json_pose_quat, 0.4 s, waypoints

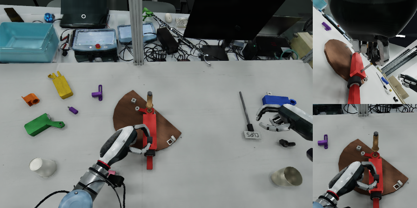R 460 -505 226, 16 97 -20, 95 -21 -24, 37, tips -29 110 191, -30 161 192, -52 159 185, -19 106 114, -62 116 85. L 417 -44 153, 0 -100 1, -100 0 -5, 21, tips -65 -109 174, -63 -151 176, -84 -159 173, -37 -102 119, -79 -117 77. Camera 186 -29 844, 50 -7 -86, -6 -100 5
{"right": {"position": [0.460, -0.505, 0.226], "rotation": [0.465, -0.648, -0.423, -0.429], "gripper": 0.037, "thumb": [-0.029, 0.110, 0.191], "index": [-0.030, 0.161, 0.192], "middle": [-0.052, 0.159, 0.185], "ring": [-0.019, 0.106, 0.114], "little": [-0.062, 0.116, 0.085]}, "left": {"position": [0.417, -0.044, 0.153], "rotation": [0.491, 0.484, -0.509, 0.516], "gripper": 0.021, "thumb": [-0.065, -0.109, 0.174], "index": [-0.063, -0.151, 0.176], "middle": [-0.084, -0.159, 0.173], "ring": [-0.037, -0.102, 0.119], "little": [-0.079, -0.117, 0.077]}}

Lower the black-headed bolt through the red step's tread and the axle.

{"right": {"gripper": 0.042, "ring": [-0.018, 0.106, 0.114]}, "left": {"position": [0.418, -0.045, 0.149], "gripper": 0.000, "thumb": [-0.065, -0.109, 0.175]}}
